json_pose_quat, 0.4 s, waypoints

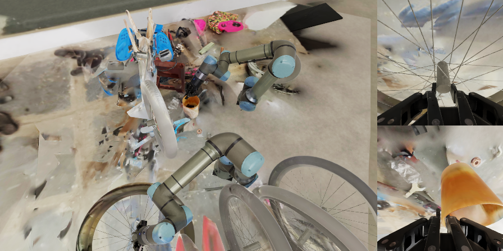R 398 -4 223, 36 53 -77, -79 61 5, 11. L 301 921 311, 52 15 -84, -29 96 0, 33. Camera 9 975 1590, 18 -48 -86, -94 -35 0
{"right": {"position": [0.398, -0.004, 0.223], "rotation": [0.293, -0.407, 0.848, 0.171], "gripper": 0.011}, "left": {"position": [0.301, 0.921, 0.311], "rotation": [0.278, -0.139, 0.950, 0.040], "gripper": 0.033}}

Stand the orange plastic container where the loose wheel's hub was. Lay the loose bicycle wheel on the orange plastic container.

{"right": {"position": [0.393, 0.160, 0.225], "rotation": [0.300, -0.371, 0.864, 0.160], "gripper": 0.000}, "left": {"position": [0.301, 0.920, 0.311], "rotation": [0.277, -0.140, 0.950, 0.040], "gripper": 0.000}}
